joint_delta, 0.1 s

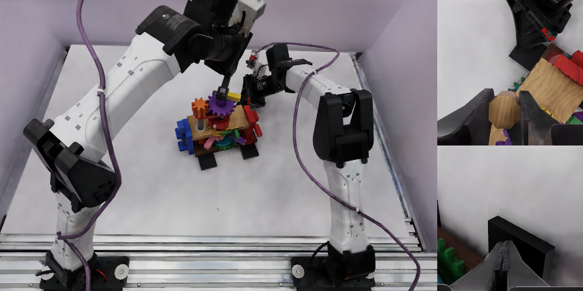R joints 12 145 117 -40 -43 9, 488 -81 24, 13 73 -67, 25 -68 -69, 0. L joints -39 125 137 -53 -1 1, 443 -42 265, 61 -45 -65, -62 -79 -3, 19. Camera -2 3 704, 46 -3 -89, 0 -100 3

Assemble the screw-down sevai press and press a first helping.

R503503498489522500500 L496502500503512488481
